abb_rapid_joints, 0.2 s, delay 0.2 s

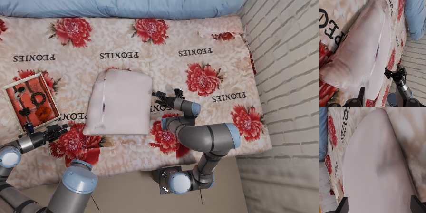R joints -89 -119 -130 21 137 57, 545 -238 81, 45 73 -51, -36 -37 -85, 88. L joints -28 -78 -132 -115 43 51, 368 292 183, 39 -83 -39, 34 -27 90, 47. Camera 158 -12 1325, 25 -20 -95, -12 -98 17
T_ROB_R: MoveAbsJ [-89.4,-119.3,-129.8,21.4,136.7,57.3], vmax, fine, tool0;
T_ROB_R: g_MoveTo 87.6;
T_ROB_L: MoveAbsJ [-27.9,-77.9,-131.7,-115.0,42.9,50.6], vmax, fine, tool0;
T_ROB_L: g_MoveTo 47.0;

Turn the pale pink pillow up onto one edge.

T_ROB_R: MoveAbsJ [-83.6,-122.2,-127.1,20.1,129.1,53.8], vmax, fine, tool0;
T_ROB_L: MoveAbsJ [-19.1,-84.8,-138.2,-101.3,50.1,63.7], vmax, fine, tool0;
T_ROB_L: g_MoveTo 87.6;
